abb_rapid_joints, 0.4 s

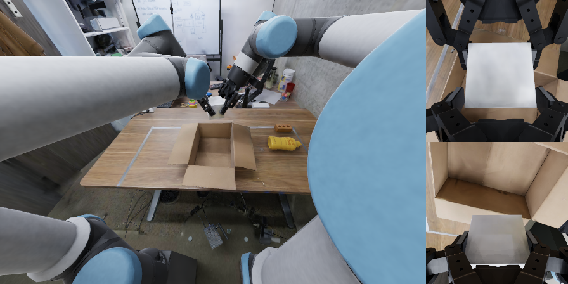R joints -180 -83 87 -86 -61 73, 510 3 331, -13 49 -86, -97 -26 0, 62. L joints -207 -93 105 -123 -112 45, 499 45 333, 13 -48 -87, -97 -25 0, 84. Camera 32 17 615, 69 3 -72, 2 -100 -2
T_ROB_R: MoveAbsJ [-180.1,-83.0,87.3,-85.7,-60.7,72.7], vmax, fine, tool0;
T_ROB_R: g_MoveTo 62.3;
T_ROB_L: MoveAbsJ [-206.6,-92.9,104.7,-122.8,-111.8,44.5], vmax, fine, tool0;
T_ROB_L: g_MoveTo 83.6;

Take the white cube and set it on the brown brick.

T_ROB_R: MoveAbsJ [-180.1,-83.0,87.3,-85.7,-60.8,72.8], vmax, fine, tool0;
T_ROB_R: g_MoveTo 22.2;
T_ROB_L: MoveAbsJ [-205.9,-93.8,103.5,-120.3,-112.1,45.2], vmax, fine, tool0;
T_ROB_L: g_MoveTo 85.0;
